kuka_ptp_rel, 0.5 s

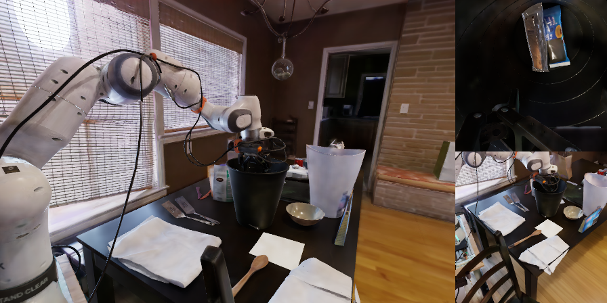R joints 9 35 -15 -84 11 130 -18, 765 -35 225, 20 -1 -98, -17 98 -4, 89. Camera 13 -596 538, 70 68 -22, 70 -71 2

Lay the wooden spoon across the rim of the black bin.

PTP_REL {A1 0.04, A2 -1.85, A3 -0.53, A4 1.50, A5 -0.58, A6 -4.00, A7 0.46}
GRIP(88.3)
